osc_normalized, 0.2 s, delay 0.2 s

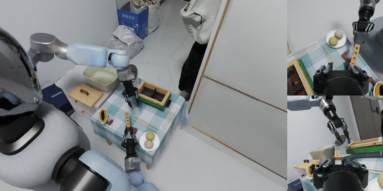R 341 -58 114, 77 64 -1, 61 -74 -27, 19. L 451 -34 154, -20 -37 -91, -85 53 -3, 35. Camera -26 -387 1001, 53 33 -78, 52 -86 0

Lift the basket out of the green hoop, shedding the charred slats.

[-0.002, 0.002, -0.003, 0.383, 0.319, 0.002, 1.00, 0.169, -0.007, -0.018, -0.050, 0.032, 0.196, 0.31]
